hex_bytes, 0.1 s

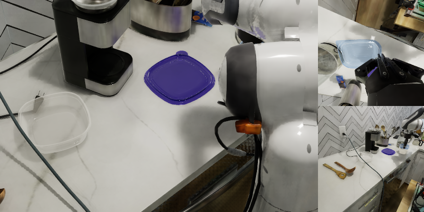R 219 950 1015, 0 100 -1, -45 -1 -89, 9. Camera 1053, 0 73 68, 100 0 0

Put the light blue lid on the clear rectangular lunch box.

7FF8007FC800800800FF6
